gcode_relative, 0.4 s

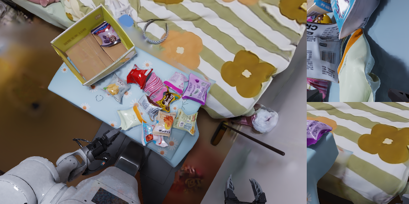R 250 -403 245, 75 32 -58, 39 -92 -1, 79. L 149 120 71, 80 -35 -48, -51 0 -86, 54. Camera 314 22 1039, 4 2 -100, 49 -87 0

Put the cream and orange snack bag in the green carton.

T2 G91 G1 X39.0 Y-18.0 Z-22.4 A-0.3 B0.0 C1.1 S54.2
